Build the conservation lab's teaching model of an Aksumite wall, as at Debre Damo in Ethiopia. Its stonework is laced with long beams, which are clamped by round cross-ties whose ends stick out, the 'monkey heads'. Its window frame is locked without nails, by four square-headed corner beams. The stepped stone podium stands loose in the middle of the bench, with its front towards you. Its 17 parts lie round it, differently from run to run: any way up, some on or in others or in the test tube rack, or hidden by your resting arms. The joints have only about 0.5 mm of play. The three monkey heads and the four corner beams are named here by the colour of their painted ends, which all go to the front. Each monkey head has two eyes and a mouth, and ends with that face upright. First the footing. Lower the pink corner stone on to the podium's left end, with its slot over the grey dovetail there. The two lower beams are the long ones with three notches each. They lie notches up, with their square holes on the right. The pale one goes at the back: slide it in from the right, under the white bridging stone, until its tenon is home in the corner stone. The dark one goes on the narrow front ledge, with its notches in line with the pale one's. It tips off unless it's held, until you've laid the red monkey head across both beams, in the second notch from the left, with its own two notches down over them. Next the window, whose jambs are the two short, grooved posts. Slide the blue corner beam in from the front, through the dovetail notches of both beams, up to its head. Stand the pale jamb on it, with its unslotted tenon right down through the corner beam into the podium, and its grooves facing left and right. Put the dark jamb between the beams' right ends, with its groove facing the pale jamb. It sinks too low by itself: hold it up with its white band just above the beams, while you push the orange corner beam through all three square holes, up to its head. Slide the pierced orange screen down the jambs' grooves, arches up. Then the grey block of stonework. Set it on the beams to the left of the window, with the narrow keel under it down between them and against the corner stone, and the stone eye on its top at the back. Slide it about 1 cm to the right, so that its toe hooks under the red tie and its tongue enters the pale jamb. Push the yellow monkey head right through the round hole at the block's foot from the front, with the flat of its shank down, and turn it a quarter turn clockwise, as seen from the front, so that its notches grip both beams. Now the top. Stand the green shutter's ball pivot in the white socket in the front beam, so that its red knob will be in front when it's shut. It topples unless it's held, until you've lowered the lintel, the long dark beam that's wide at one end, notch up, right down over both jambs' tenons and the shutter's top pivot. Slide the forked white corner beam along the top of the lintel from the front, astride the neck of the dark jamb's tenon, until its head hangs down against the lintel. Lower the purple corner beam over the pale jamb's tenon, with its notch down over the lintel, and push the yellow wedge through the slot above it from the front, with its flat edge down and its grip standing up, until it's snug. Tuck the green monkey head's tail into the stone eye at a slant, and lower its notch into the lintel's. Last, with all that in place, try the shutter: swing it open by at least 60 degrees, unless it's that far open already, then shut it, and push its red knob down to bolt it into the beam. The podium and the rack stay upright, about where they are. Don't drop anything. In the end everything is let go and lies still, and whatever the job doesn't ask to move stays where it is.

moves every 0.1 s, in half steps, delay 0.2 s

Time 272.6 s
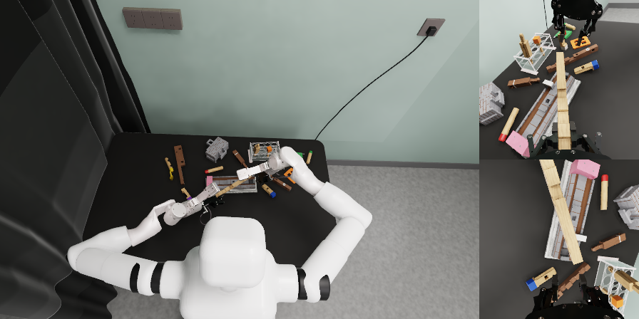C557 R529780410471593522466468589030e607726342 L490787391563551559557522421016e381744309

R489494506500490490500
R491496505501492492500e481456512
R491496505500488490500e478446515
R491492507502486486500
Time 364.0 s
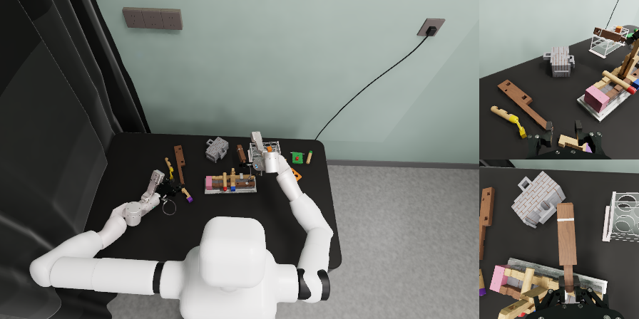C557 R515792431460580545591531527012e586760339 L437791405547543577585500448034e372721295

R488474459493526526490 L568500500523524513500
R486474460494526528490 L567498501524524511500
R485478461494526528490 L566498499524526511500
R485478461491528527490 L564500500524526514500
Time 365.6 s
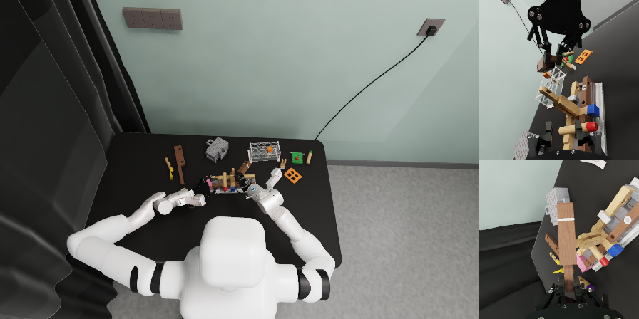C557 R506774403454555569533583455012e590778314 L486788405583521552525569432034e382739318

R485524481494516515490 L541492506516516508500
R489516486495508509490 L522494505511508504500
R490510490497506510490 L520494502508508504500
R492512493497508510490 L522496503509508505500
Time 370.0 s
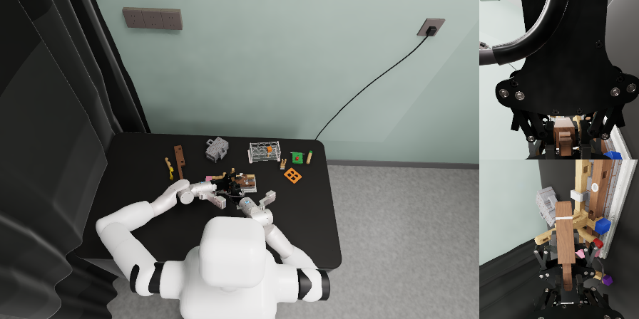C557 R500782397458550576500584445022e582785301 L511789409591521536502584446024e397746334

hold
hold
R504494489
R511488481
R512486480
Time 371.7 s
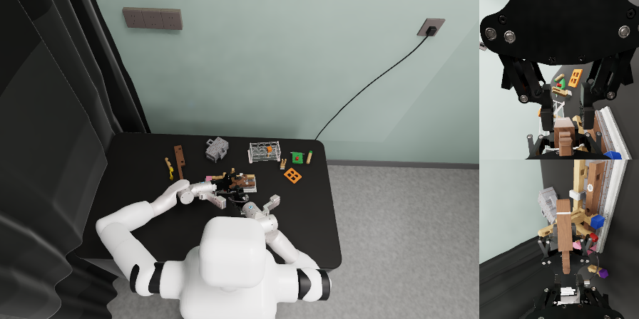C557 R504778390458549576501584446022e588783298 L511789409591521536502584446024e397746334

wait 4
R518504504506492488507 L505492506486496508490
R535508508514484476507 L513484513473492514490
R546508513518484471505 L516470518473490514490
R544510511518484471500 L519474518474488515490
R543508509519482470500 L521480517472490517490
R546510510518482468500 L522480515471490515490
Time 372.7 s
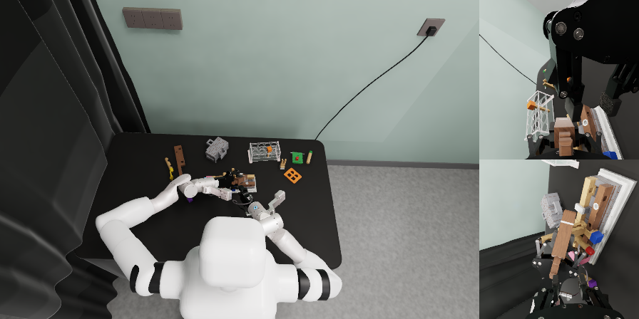C557 R510779392459549577519587455029e596779297 L513788411585537537498572431024e397743337

R546510510516482469500 L519484518471490515490
R544508511518482471500 L518488519472490517490
R544510511518484471500 L517490522472488517490
R546512510516484469500 L519492521471488515490
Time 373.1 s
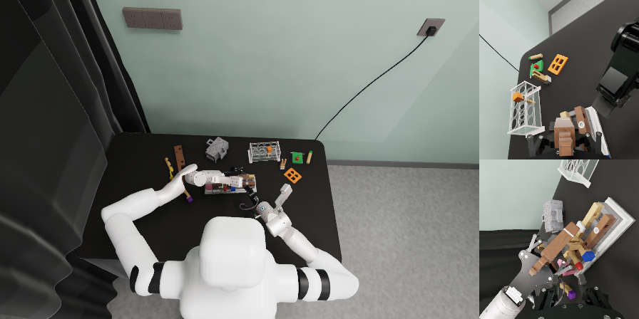C557 R519781393459548578543585471029e608771296 L516787413577555532496554416024e402739343

R546514510516482469500 L519494521473488514490
R547514511518482468500 L519496521472488517490
R549516510516484469500 L518500519472490517490
R546516507516484469500 L519500521471490515490
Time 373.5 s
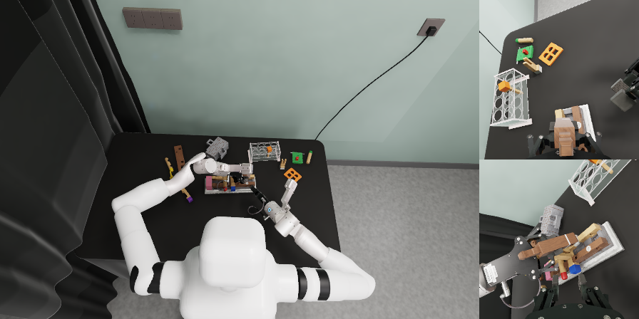C557 R527783395458546579563577489029e618761295 L519787416567570524499534406024e412735351

R547514508516484469500 L516510520470488516490
R546516507515482470500 L517514522471488518490
R547516508516482469500 L515524519477490516490
R547516508516484469500 L512528516480490513490
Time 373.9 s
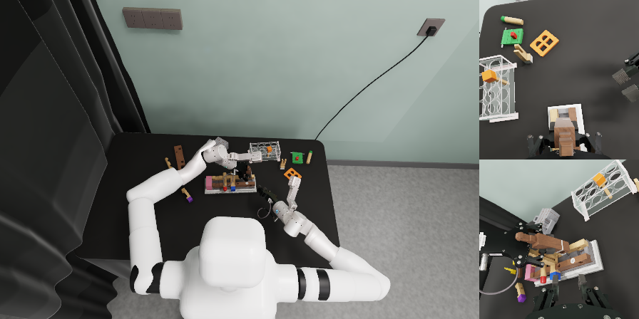C557 R536784397458544579578562507029e625751293 L522789419557582511503512401024e425730357

R545518508515484470500 L506532511488494507490
R543520507515482470500 L503528508
R546518507514484469500 L500518503
R549518507514484469500 L500510500
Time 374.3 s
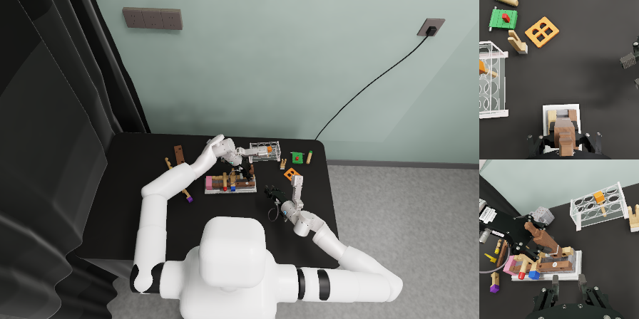C557 R545786399457543580588542525029e629742291 L524794421550586504508500400024e436729360

R529512505509490483500
R527512505508492484500
R525510503509490483500
R529512505509490483500
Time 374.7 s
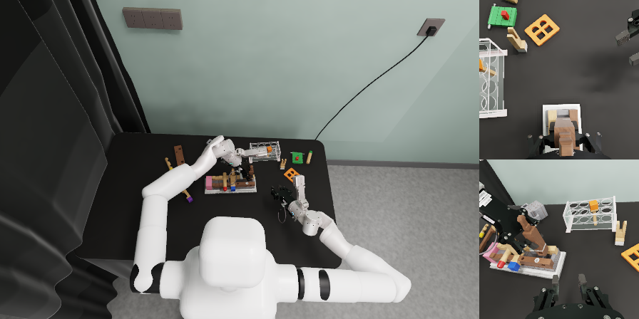C557 R552788400457542580590521538029e631735290 L524796421550586504508500400024e437730360

R518508504504494489500
R515508503504496492500
R515506503505496491500
R518508504504496489500
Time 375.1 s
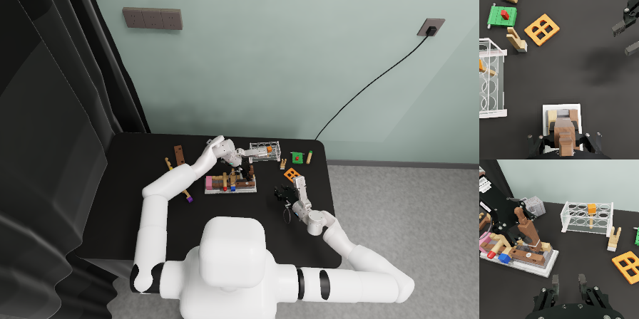C557 R556789401456542579590512543029e632733290 L524796421550586504508500400024e437730360

R516508500504494489500
R517506502505494491500
R517506502505494491500
R511506501501498494500
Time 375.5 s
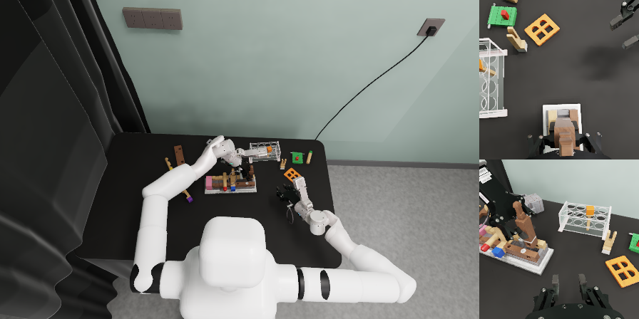C557 R559790402456542580588502547029e632731290 L524796422550586504508500400024e437730360

R506506501
hold
hold
hold
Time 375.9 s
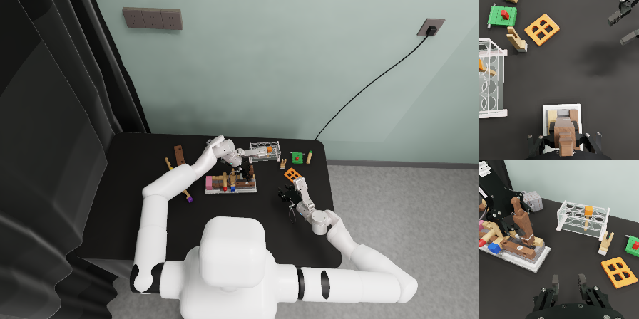C557 R560791402456542579588500548029e632731290 L524796422550586504508500400024e437730360

L502500499498500501509
L502502499
L502506499
L500508500
L500510500
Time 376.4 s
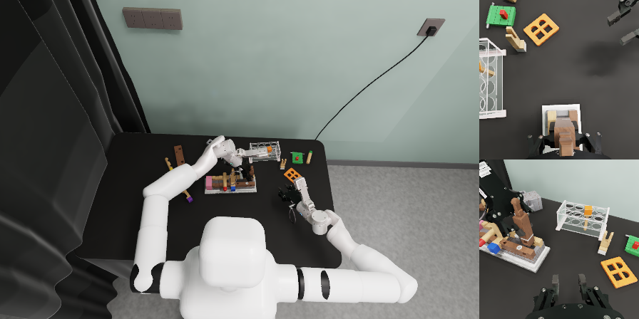C557 R560791402456543579588500548029e632731290 L524797421550587504508500400024e438730360

L502510499
L502510499
L500510497
L499506498
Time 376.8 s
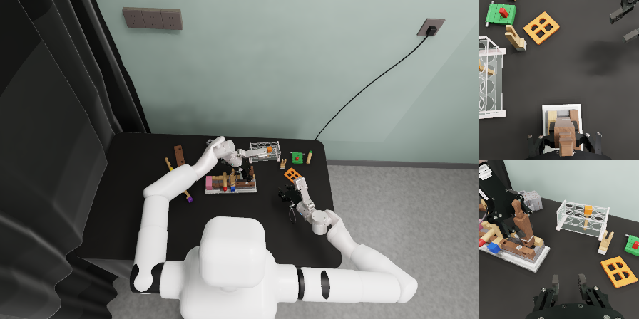C557 R560791402456543579588500548029e632731290 L524798422550587504508500400024e438730360

hold
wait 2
L500506500
L500508500
L500510497
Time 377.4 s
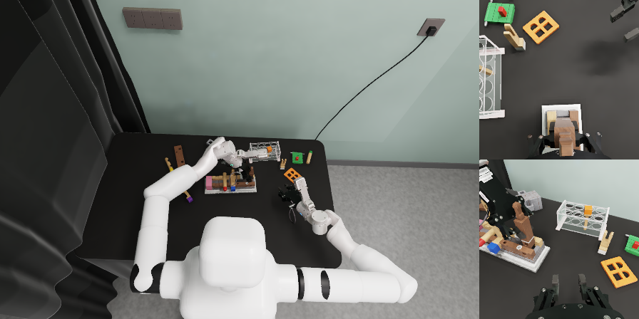C557 R560791402456543579588500548029e632731290 L524799421550587504508500400024e438731360

L502510499
L502510499
L502508499
L502508499
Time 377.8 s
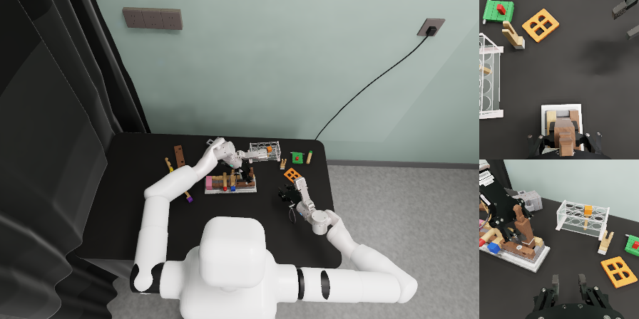C557 R560791402456543579588500548029e632731290 L524801421550587504508500400024e438732360

L500508500
L500508500
L500508500
L499508498
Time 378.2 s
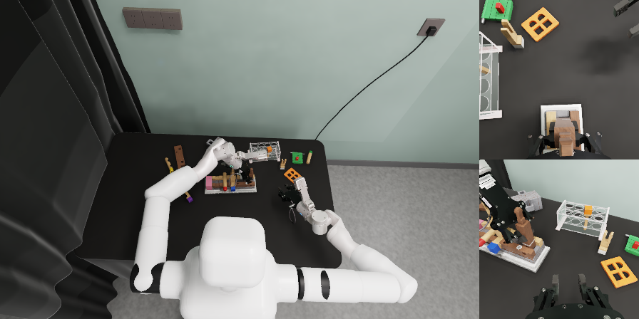C557 R560791402456543579588500548029e632731290 L524802421550587504508500400024e439732359

L499508498
L499504498
hold
hold
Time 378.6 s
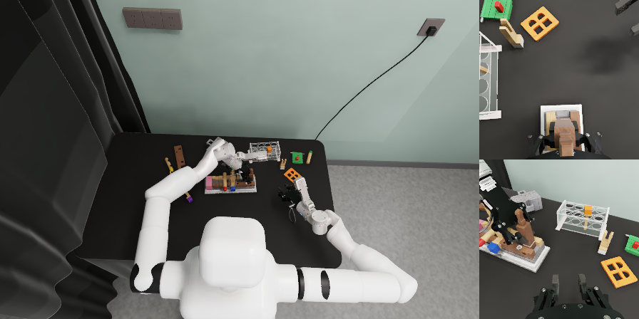C557 R560791402456543579588500548029e632731290 L524803421550587504508500400024e439733359

hold
L500502500
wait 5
L500502500500500500506
hold
hold
hold
hold
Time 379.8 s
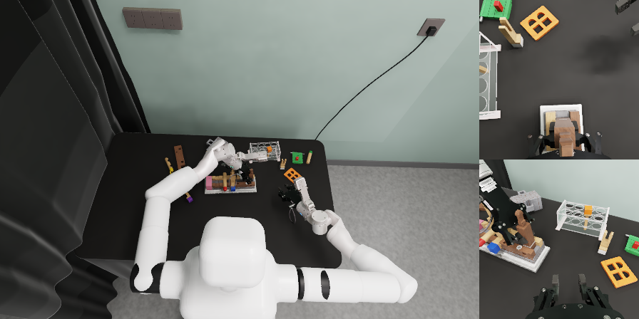C557 R560791402456543579588500548029e632732290 L524803421550587504508500400024e439733359

hold
R496500511506488488507
R495500522511478479507
R498498530513474474500
R498498530513474474500
R496498531513476474500
R496498531513476474500
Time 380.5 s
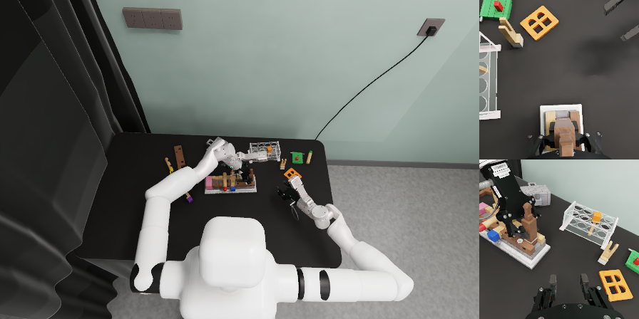C557 R559791406451545575577483561036e631735292 L524803421550587504508500400024e439733359

R495498529513474474500
R496496531513474474500
R496496531513476474500
R495496532513476474500
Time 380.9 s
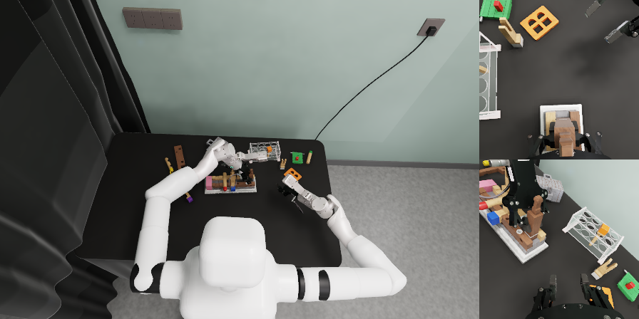C557 R558792412445549568556462573036e629740297 L524804421550587504508500400024e439733359

R494498531513474474500
R494496531513474474500
R495496529513474474500
R494496531514474476500
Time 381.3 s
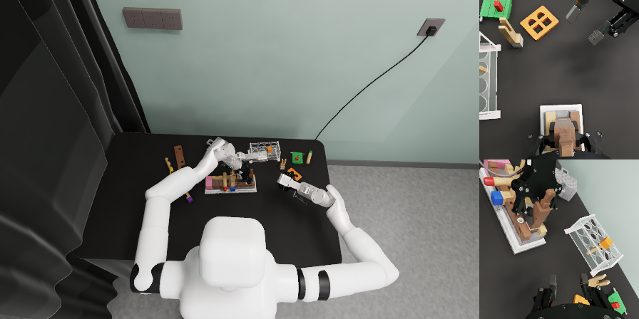C557 R557792416443554563536448577036e627743303 L524804421550587504508500400024e439733359

R495496532513474474500
R494498531513474474500
R494496531513474474500
R495498529513474474500
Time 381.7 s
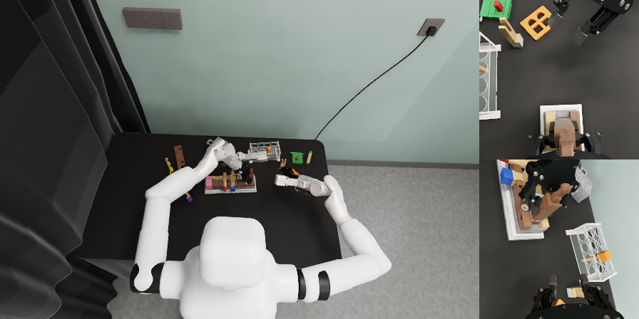C557 R556793422442559556510436577036e624745311 L524804421550587504508500400024e439733359

R495496529513474474500
R495498529513474474500
R492498529513474474500
R492498529512474473500
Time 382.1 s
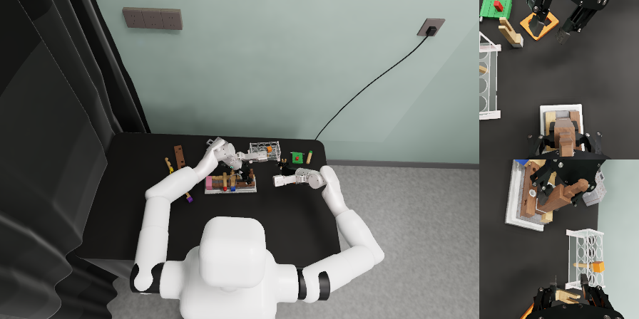C557 R556793428444565551483430570036e620745319 L524804421550587504508500400024e439733359

R492498529512474473500
R494498531513474474500
R495498529511474476500
R497498528510474474500
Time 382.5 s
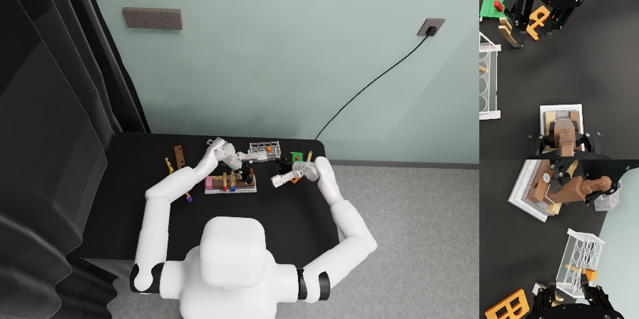C557 R554793433448572547456431558036e615743327 L524804421550587504508500400024e439733359

R495498529512474473500
R494500528513474474500
R492498529513474474500
R494498528512474473500
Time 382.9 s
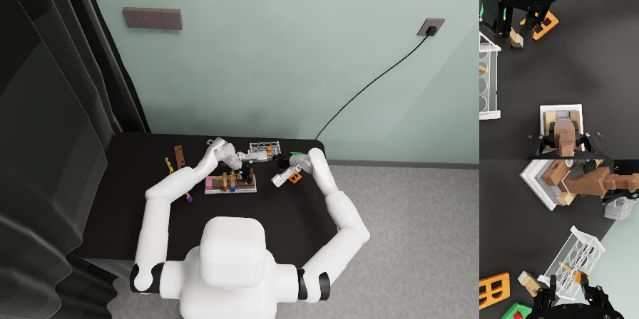C557 R554794439454577543434437541036e610741335 L524804421550587504508500400024e439733359

R492498529512474473500
R494500528513474474500
R494500528513472474500
R495500527512472473500
